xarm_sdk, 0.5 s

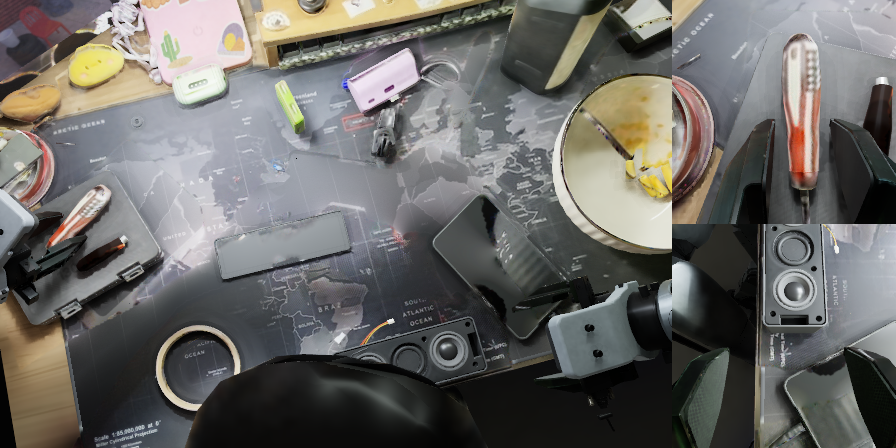R 150 -170 98, -23 60 -76, 93 36 0, 63. L 207 318 38, 59 -43 -69, -58 -81 1, 31. Camera 120 16 727, 19 2 -98, 13 -99 0
right.set_servo_cartesian([149.6, -169.5, 98.1, 180.0, -40.3, 111.2])
right.set_gripper_position(654)
left.set_servo_cartesian([206.8, 317.8, 37.9, 178.9, -46.7, -34.6])
left.set_gripper_position(327)

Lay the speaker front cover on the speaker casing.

right.set_servo_cartesian([149.3, -169.4, 97.9, 180.0, -40.3, 111.3])
right.set_gripper_position(658)
left.set_servo_cartesian([205.3, 320.6, 77.4, 179.3, -46.3, -35.0])
left.set_gripper_position(337)
